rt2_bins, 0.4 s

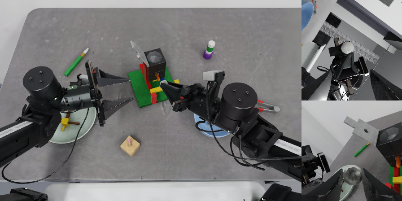R 285 -34 229, 62 76 -20, 51 -58 -63, 25. L 269 68 236, 20 -98 -3, 55 9 83, 48. Camera -9 14 713, 46 -1 -89, -1 -100 0

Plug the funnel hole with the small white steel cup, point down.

0 168 132 134 74 125 145 255 129 140 134 145 74 138 107
